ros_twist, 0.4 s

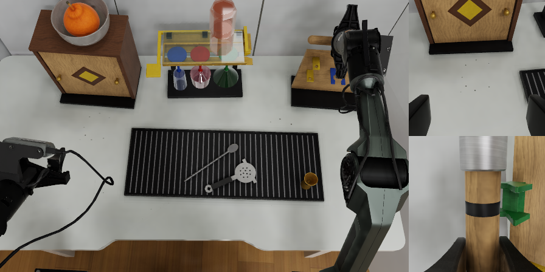R 573 -373 243, 62 -18 -76, -77 6 -64, 22. L 275 303 258, 81 -11 -57, -14 -99 -1, 69. Camera -2 -38 1001, 39 0 -92, 0 -100 0

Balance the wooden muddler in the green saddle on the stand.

right_twist: {linear: {x: 0.001, y: 0.000, z: -0.026}, angular: {x: 0.02, y: -0.01, z: 0.00}}
right_gripper: {position: 0.009}
left_twist: {linear: {x: 0.000, y: 0.000, z: 0.000}, angular: {x: 0.00, y: 0.00, z: 0.00}}
left_gripper: {position: 0.070}
